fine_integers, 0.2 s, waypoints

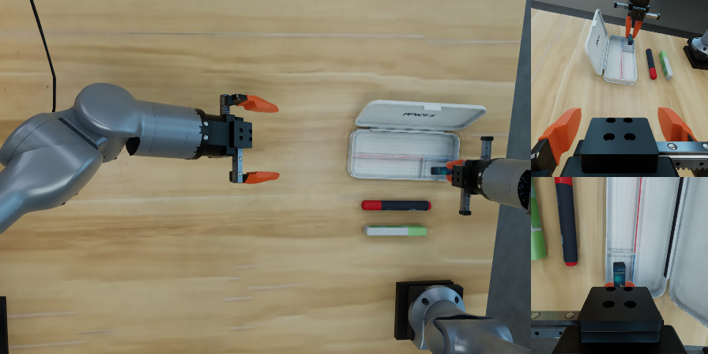R 263 -423 44, -1 0 -100, 100 0 -1, 13. L 320 -91 131, -10 -84 -53, -99 1 17, 90. Camera 341 -15 734, -12 -11 -99, 0 -99 11
26302,-42312,4376,-22172,-22208,71,1344,31969,-9120,13142,16268,-15029,7209,8983

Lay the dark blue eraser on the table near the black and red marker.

23699,-43805,6356,-22304,-22154,-18,0,31961,-9123,13139,16269,-15011,7190,9058
